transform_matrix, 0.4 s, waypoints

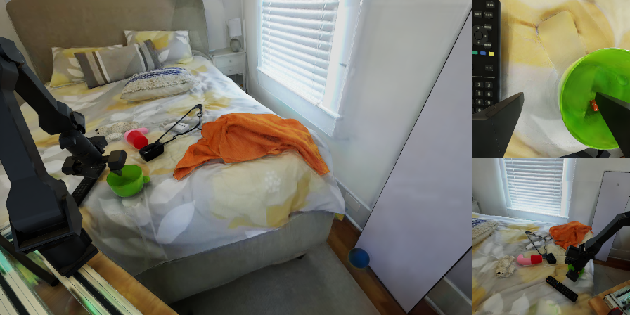R 287 -223 73, 13 -26 -96, -82 -57 4, 78. Camera -428 26 535, 47 -66 -58, -84 -53 -8
matrix: 0.554 -0.823 0.129 0.287 -0.783 -0.567 -0.258 -0.223 0.285 0.042 -0.958 0.073; gripper: 0.078

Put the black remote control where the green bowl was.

matrix: 0.554 -0.823 0.127 0.287 -0.783 -0.566 -0.257 -0.218 0.284 0.043 -0.958 0.105; gripper: 0.076
